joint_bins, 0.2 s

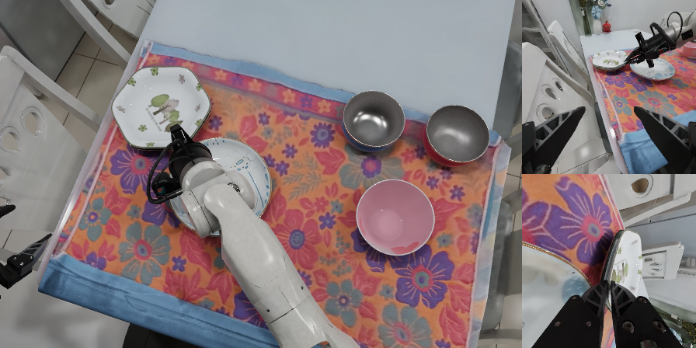R joints -60 -99 41 -72 -74 5 46, 487 226 49, 54 55 -64, 48 43 77, 5. L joints 131 -76 -151 -122 -8 28 -71, 243 412 124, 75 -28 -60, -36 -93 -1, 82. Camera 164 -27 942, 32 9 -94, 26 -96 0

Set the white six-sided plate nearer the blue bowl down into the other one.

128 128 128 128 128 128 128 61 128 128 128 128 128 128 128 255
